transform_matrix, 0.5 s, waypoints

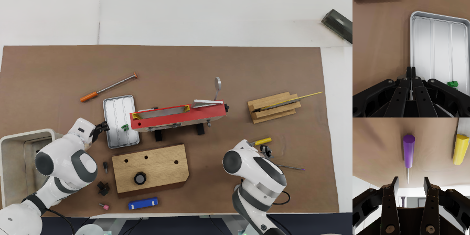R 361 -411 70, -9 -71 -69, 99 -13 0, 47. L 536 324 25, 42 -17 -89, 17 -95 26, 4. Camera 451 16 885, 13 -3 -99, -1 -100 3
right matrix: 0.090 0.991 -0.095 0.361 0.688 -0.131 -0.714 -0.411 -0.720 -0.001 -0.694 0.070; gripper: 0.047
left matrix: 0.891 0.170 0.422 0.536 0.262 -0.950 -0.170 0.324 0.372 0.262 -0.891 0.025; gripper: 0.004

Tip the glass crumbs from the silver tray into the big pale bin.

right matrix: 0.088 0.992 -0.095 0.361 0.688 -0.130 -0.714 -0.411 -0.720 -0.003 -0.694 0.070; gripper: 0.048
left matrix: 0.893 0.149 0.424 0.524 0.239 -0.957 -0.168 0.352 0.381 0.251 -0.890 0.092; gripper: 0.000
